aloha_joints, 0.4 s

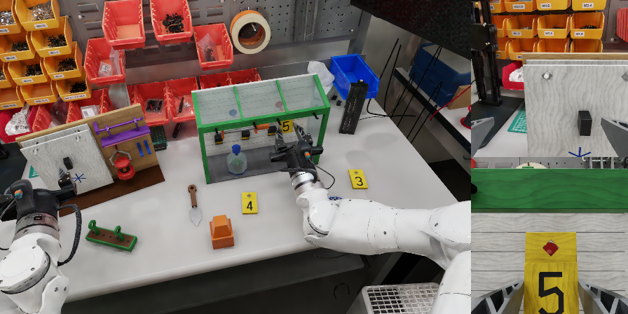R joints -3 -47 -35 -90 74 -46 -50, 677 -171 148, 97 12 22, 12 -99 0, 41. L joints 106 -43 -114 -132 -65 32 42, 505 438 211, 93 33 -16, 33 -94 0, 82. Camera -8 10 774, 69 -3 -73, -8 -100 -3
[1.855, -0.742, -1.985, -2.298, -1.139, 0.567, 0.734, 0.99, -0.051, -0.821, -0.610, -1.566, 1.288, -0.801, -0.875, 0.49]

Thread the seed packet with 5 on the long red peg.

[1.855, -0.742, -1.985, -2.298, -1.139, 0.567, 0.734, 1.00, -0.118, -0.829, -0.525, -1.512, 1.273, -0.772, -0.835, 0.00]
